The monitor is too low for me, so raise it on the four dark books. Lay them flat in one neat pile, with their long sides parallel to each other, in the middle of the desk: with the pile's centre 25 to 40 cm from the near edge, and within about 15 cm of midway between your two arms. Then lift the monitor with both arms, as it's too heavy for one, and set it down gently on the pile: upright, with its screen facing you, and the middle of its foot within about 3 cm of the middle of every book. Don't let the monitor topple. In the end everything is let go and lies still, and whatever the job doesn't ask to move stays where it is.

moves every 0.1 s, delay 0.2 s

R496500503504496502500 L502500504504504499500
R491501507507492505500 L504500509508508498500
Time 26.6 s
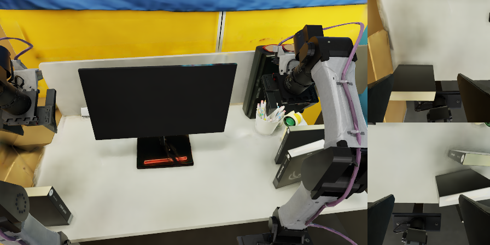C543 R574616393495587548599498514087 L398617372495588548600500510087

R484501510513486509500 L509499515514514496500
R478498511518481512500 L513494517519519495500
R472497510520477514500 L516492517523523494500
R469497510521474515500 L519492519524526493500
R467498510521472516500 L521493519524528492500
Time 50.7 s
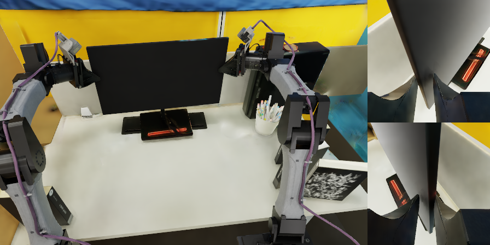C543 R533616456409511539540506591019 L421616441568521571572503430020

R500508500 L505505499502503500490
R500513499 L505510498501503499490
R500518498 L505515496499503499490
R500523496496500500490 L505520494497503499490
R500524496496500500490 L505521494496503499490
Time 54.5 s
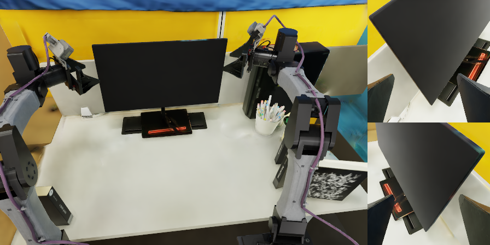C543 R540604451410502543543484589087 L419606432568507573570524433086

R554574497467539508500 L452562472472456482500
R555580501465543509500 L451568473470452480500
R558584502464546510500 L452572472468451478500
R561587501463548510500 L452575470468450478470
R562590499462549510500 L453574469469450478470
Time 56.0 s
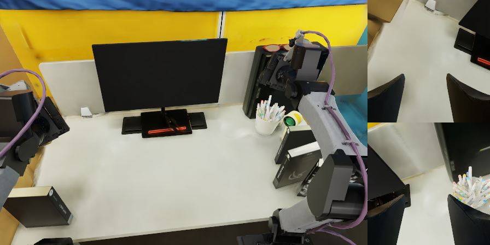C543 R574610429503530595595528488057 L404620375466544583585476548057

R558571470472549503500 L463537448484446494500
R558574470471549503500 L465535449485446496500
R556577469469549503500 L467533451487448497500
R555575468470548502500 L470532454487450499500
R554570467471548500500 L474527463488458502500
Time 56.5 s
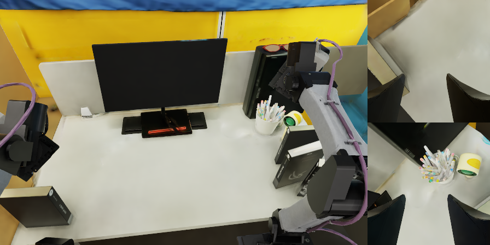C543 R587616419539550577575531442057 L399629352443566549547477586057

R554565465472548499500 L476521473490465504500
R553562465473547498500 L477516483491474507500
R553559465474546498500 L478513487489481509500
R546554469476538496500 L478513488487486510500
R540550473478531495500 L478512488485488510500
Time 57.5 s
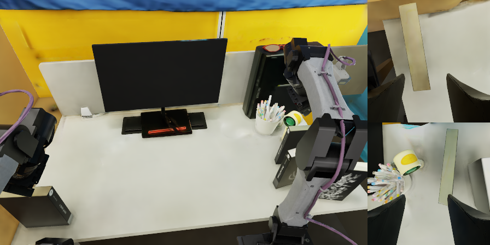C543 R602626408566571525515520403057 L395635341435574519507481598057

R525546478476508494500 L493503496496499505500
R520543481478506495500 L496501497498499503500
R513535484482504496500 L498500498
R507524488488502497500
R504513492493501498500
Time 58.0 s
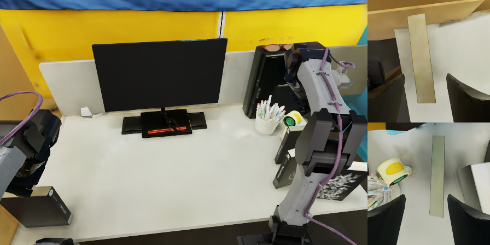C543 R607632406569572512509508401057 L392637340430570510504489599057

R502506495496501499500
R501503497
R500503499
R499503500
R499502500
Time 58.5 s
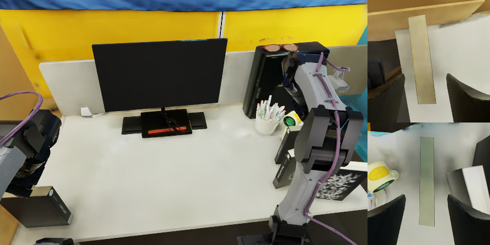C543 R608636403571570505507500400057 L392637340429570510504489599057

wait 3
L499506500497497499500
L496510499494494499500
L493518498492492499500
L492524499491491499500
L493526499493493499500
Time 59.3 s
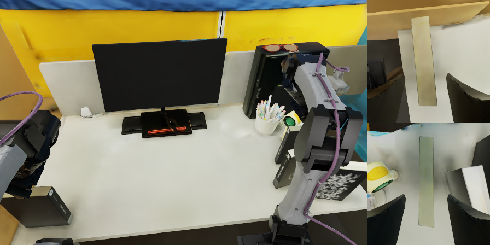C543 R608637403571570505507500400057 L391638339429570505500492600057

L495526502498496499500
L497522502501498499490
L498518501501499499490
L499511501501500499490
L500506501502501499495
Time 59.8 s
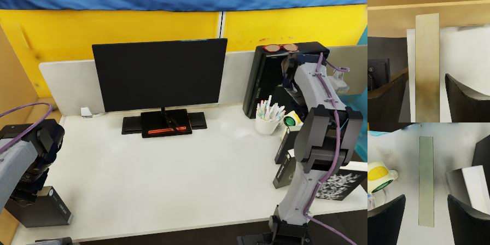C543 R608637403571570505507499400057 L388650338430571492492502600051

L500502502502501499460
L500501502501501499460
L500500502501501500473
L501500501500501500473
L501500501500501500473
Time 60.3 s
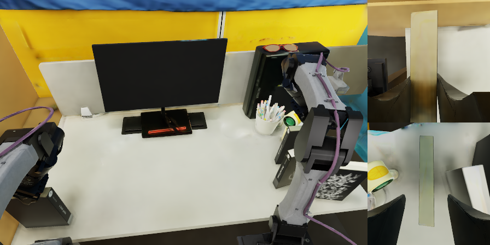C543 R608637403571571505507500400057 L388652338430571493491501600028

L501495502
L501490502501502500490
L506484508504505499490
L510477513506508499490
L516472522511512499490
L520470530517516500490
L524470533519518499490
L527471535520519498490
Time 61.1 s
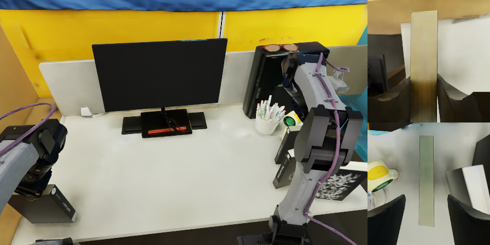C543 R608637403571571505507500400057 L392649341432573500499499600028

L529471537521519498490
L530472536520519497490
L530472534520519496490
L531473533520519496490
L533475532519520495490
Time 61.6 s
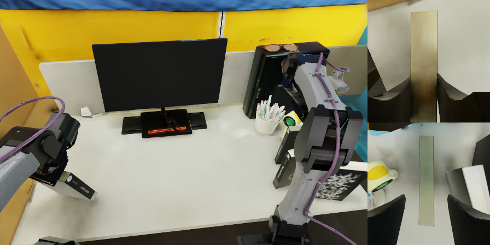C543 R608637403571571505507500400057 L404644355441572536525474593028

L535480530517520495490
L536488527514520494490
L537492526513521493490
L539494525513521492490
L541494525513522491490
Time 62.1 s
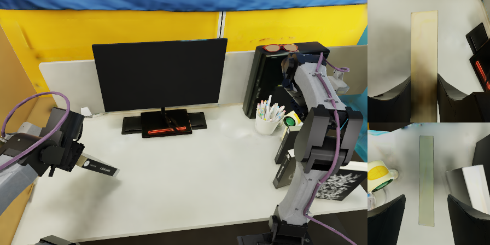C543 R608637403571571505507500400057 L416639368457565563542453578028

L530493515509517494490
L532495515508517493490
L536495519511518491490
L531492516510515491490
L534496515508517491490
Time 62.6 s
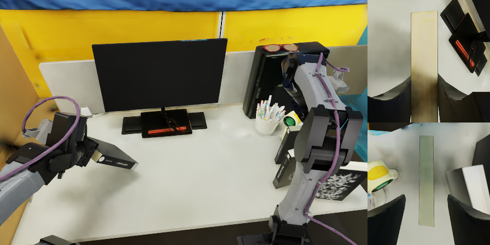C543 R608637403571571505507500400057 L427641377478559577552440561028

L539499519509519489490
L534497517508516490490
L536502514506518490490
L538503518507519488490
L534498516507516489490
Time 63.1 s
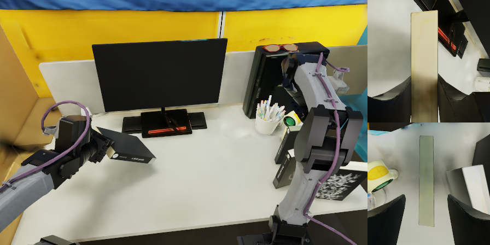C543 R608637403571571505507500400057 L439645384498553585555430545028

L535503514506517489490
L537504516507519487490
L534501515506517488490
L535506513504518488490
L538506515506519486490
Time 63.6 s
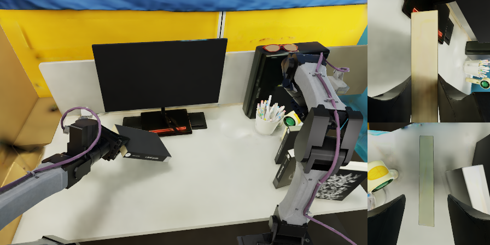C543 R608637403571571505507500400057 L449651392519546587553421530028

L535502514506518487490
L535508511503518487490
L536509512504519486490
L533505512504517486490
L529510508502516487490
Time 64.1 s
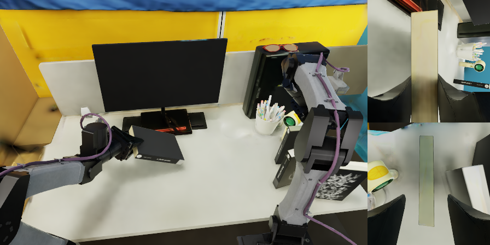C543 R608637403571571505507500400057 L460659399540539583549414517028

L527508508503515487490
L523503507503512488490
L517503504501509490490
L513497504503507491490
L511494504504506491490
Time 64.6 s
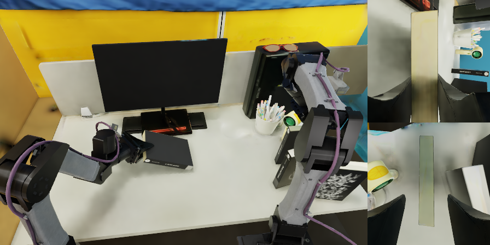C543 R608637403571571505507500400057 L468671403554534577542410510028

L509495503502505493490
L508496501501504493490
L508497501501504494490
L507499500501504495490
L506500499501504496490
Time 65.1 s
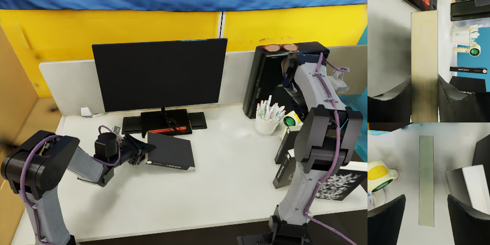C543 R608637403571571505507500400057 L469674404557529576538408507028

L506501499500504496490
L506502498500503496490
L506501498500503497490
L505500498500503498490
L505499498499503498490
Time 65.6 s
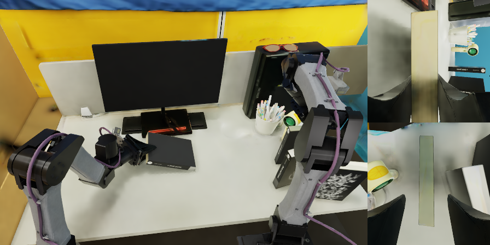C543 R608637403571571505507500400057 L470675404558527576536407505028

L505499498500503498490
L505499498500503498490
L505499498500503498490
L505499498500503498490
L505499498500503498490
L504499498500503499490
L504498498
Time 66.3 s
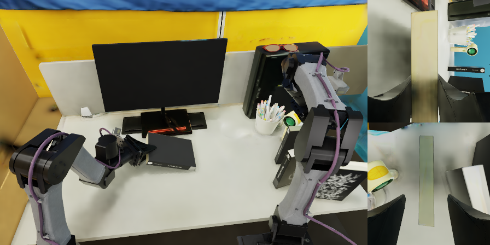C543 R608637403571571505507500400057 L470675404559527576536407505028

L503498499
L502497500
L501497501
L501497502
L500497502
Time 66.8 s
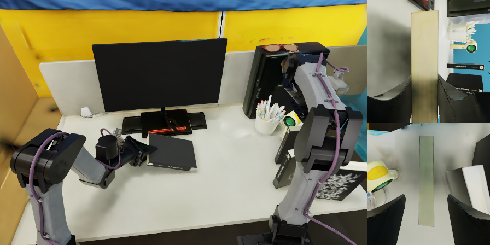C543 R608637403571571505507500400057 L471676403561527575535406505028

L500497502
L500497502
L500497502
L500497502
L500497502
L500497502
L500498502
L500498502
L500498502
L500498502
L500500502
L499501502
L499503501
L500505501
L499507501500499501522
L498507501500499503522
L496509501500499505534
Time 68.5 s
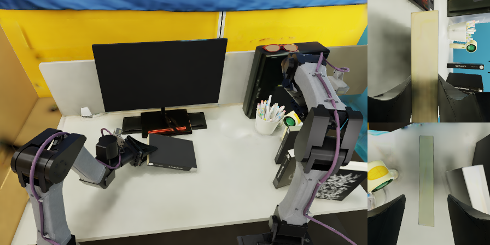C543 R608637403571571505507500400057 L471676404561527574535406505029

L494512500500499508516
L490514500500499510519
L488513500501499511511
L481509501502499511506
L474506502503498511500
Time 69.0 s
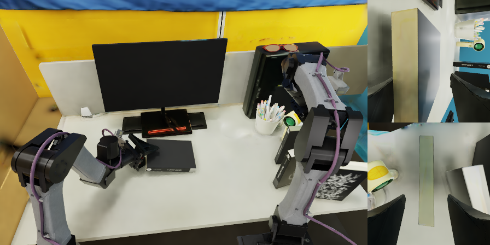C543 R608637403571571505507500400057 L470680402561532572540409508071

L465494506508499511500
L461483508512501511500
L454469514520504512500
L451459518526506514500
L449454522529509516513
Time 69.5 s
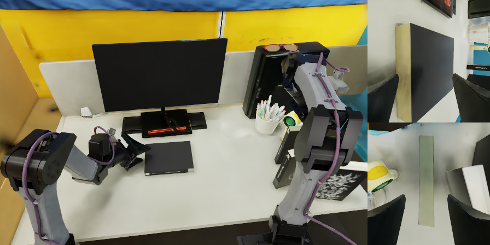C543 R608637403571571505507500400057 L459680405556536575550413504074

L449451522531510517513
L450449522532512518508
L451450520532512518500
L454449520532512518500
L456451521532512518500
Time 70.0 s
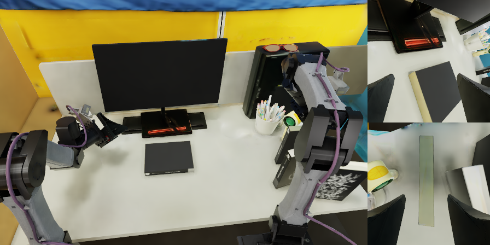C543 R608637403571571505507500400057 L436659417556515581562428470086

L460455525531512518500
L464463527528512517500
L472469529525511515500
L479471531523510514500
L487482526516508511500
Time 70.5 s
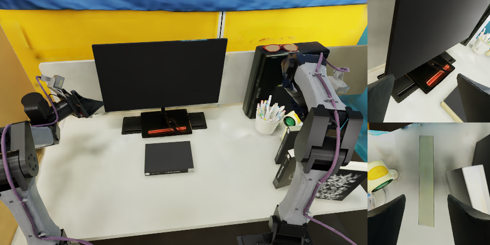C543 R608637403571571505507500400057 L418632430566491574568467435086

L491492520511505508500
L493504512505502504500
L493511508
L493514505
L493514505
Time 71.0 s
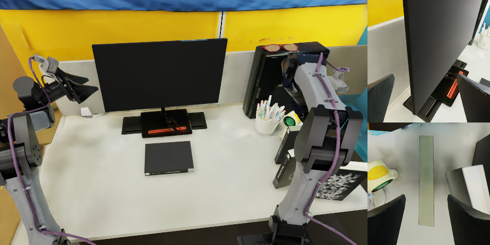C543 R608637403571571505507500400057 L415620438576484564563492423086

L492513506
L492513506499497499500
L493511505499497499500
L495506504
L497502502
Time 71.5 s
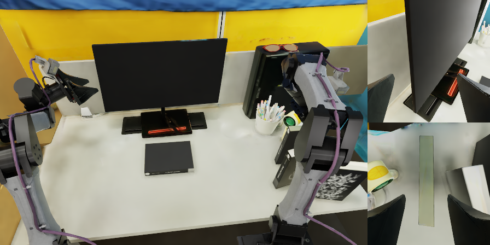C543 R608637403571571505507500400057 L414623439576485563563491423086

L498502502
L499502501
L499503501
L500503500
L500503500
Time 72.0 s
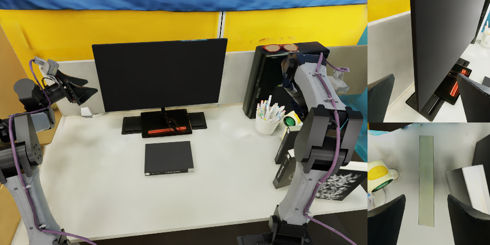C543 R608637403571571505507500400057 L413623439575485565564492424086

L500503499
L500503499
L500503499
L500503499
L500503499
L501502500
hold
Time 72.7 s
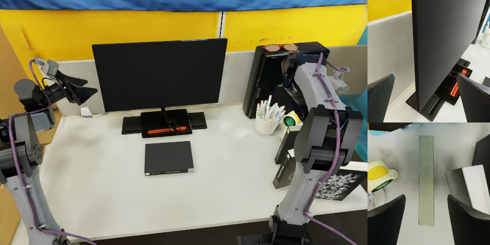C543 R608637403571571505507500400057 L413623439574484565565491424086

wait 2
R502505501
R504510501
R506519500500500500495
R508524499500501500495
R507525497
R506523497
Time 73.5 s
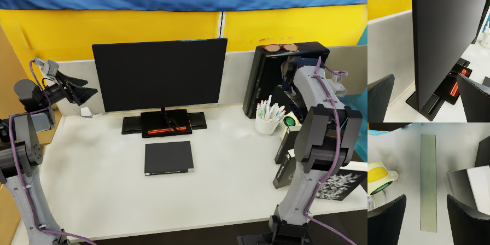C543 R609641404571571504506500400053 L413624439574485565565491424086

R504518497500499500490
R503513496500499500490
R502506497501499500490
R501502497501499500495
R501498498502499500460
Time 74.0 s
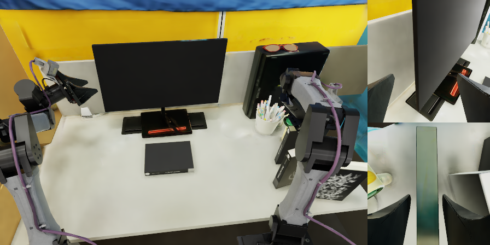C543 R611652404571571502506498400041 L413624439574485565565491424086

R501496498502499500462
R501495498502500500482
R501495497502500500482
R501495498502499500482
R500490497
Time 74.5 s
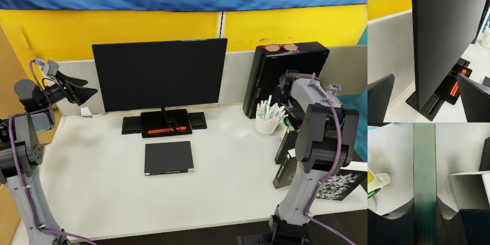C543 R611653404571571502506498400019 L413624439574485565565491424086

R499485498
R489479498504496500490
R481472499507494501490
R470470500511490501490
R460472499512487501490
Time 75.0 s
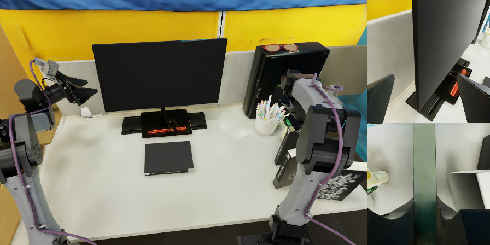C543 R610652402569572504507498400019 L413624439574485565565491424086

R463480499511488501490
R463484501511488502490
R462485502512488503490
R463485502511488503490
R461484503513488504490
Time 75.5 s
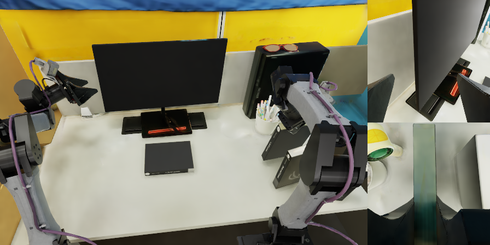C543 R596645401564573523523510403019 L413624439574485565565491424086

R460484503514487504490
R465486503512489504490
R463486503513488505490
R461486505514487505490
R467487504512489505490
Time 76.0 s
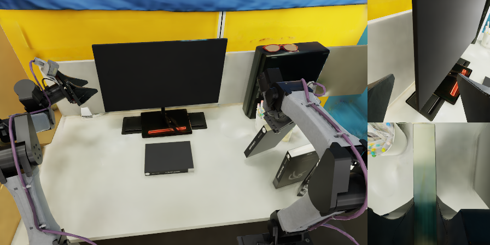C543 R581641400554572544539524411019 L413624439574485565565491424086

R465486504512488506490
R462486506513486507490
R455487507514482509490
R453487506514481511490
R454489505513481512490
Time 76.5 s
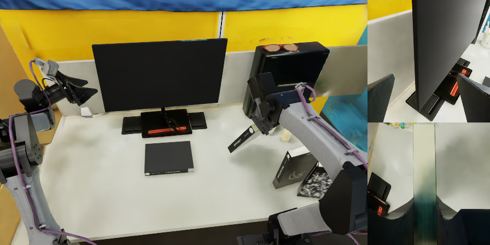C543 R567639401539567563552540425019 L413624439574485565565491424086

R453490506513480512490
R453492506512479513490
R452493505511479514490
R452495504510478515490
R450496504509477516490
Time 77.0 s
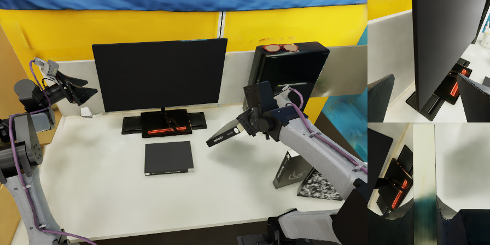C543 R551638404513559580560559447019 L413624439574485565565491424086

R449498503508476516490
R447499502508476517490
R445502501507475517490
R444508500505475517490
R444514499502474517490
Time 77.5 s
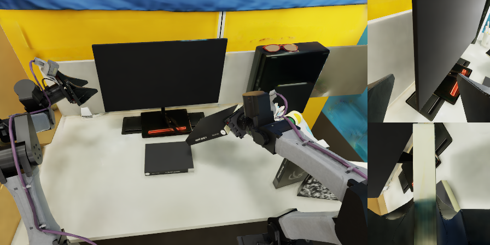C543 R536640408483547587559575471019 L413624439574485565565491424086

R444517497501473517490
R457509495500479514490
R457509493499480514490
R454509494501479516490
R459506495500482514490
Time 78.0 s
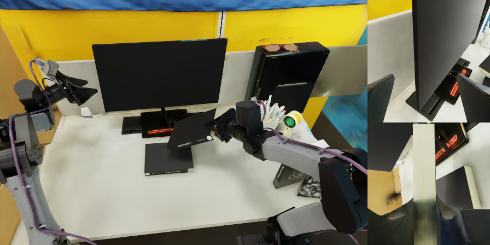C543 R521648410456538581552585489019 L413624439574485565565491424086

R459515491496481514490
R457516492498479515490
R462509493498482514490
R467517489495483512490
R470516490497485512490
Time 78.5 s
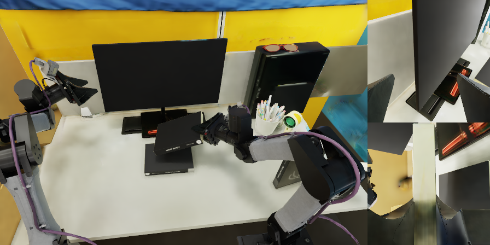C543 R508655412437528573541591501019 L413624439574485565565491424086

R474512492497487511490
R480515490495489508490
R484512490496491507490
R486509492498492507490
R487508492498493506490
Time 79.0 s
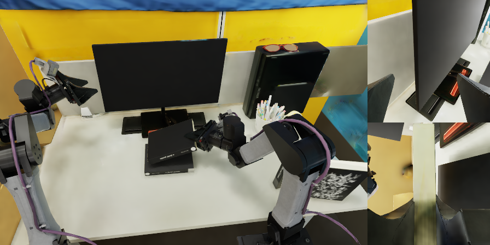C543 R502664411428523565534594504019 L413624439574485565565491424086

R489507493497494505490
R489505493497495505490
R490503494498495505490
R490503494498495505490
R490503494498495504490
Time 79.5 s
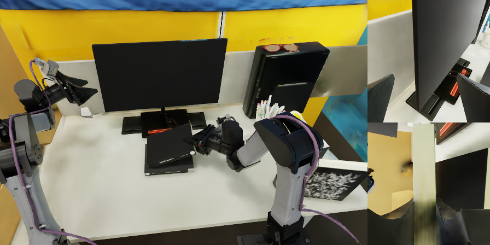C543 R501669411426522563532595504019 L413624439574485565565491424086

R490502494498495504490
R490499494498495504490
R490497494499495505490
R490497494499495504490
R490497494498495504490
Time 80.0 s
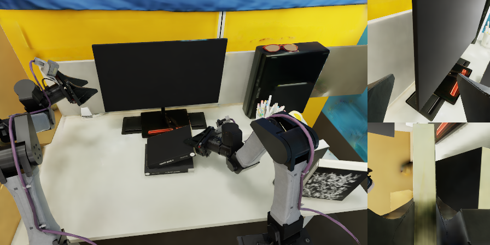C543 R501671411426522563532595504019 L413624439574485565565491424086

R490497494498495504490
R490497494498495504490
R491496495499496504490
R493495497499497503490
R496495500
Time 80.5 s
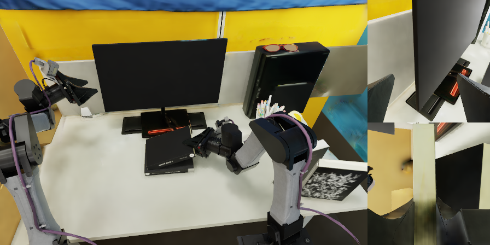C543 R500671410424522561530595503019 L413624439574485565565491424086

R498496502
R499496503
R500496504
R500496504
R500497503
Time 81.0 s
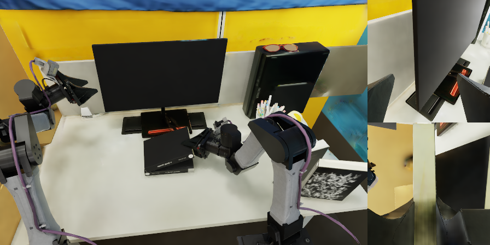C543 R499671408422521559528596503019 L413624439574485565565491424086

R500498502
hold
hold
R500501500
R499502498
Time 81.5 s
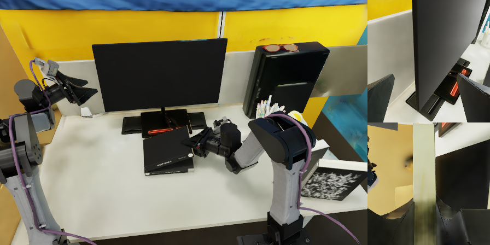C543 R499670409422521559528596503019 L413624439574485565565491424086

R498504497
R498506497
R499508497501501498520
R501509498500501497520
R503509499501502493531
R505509499501502490515
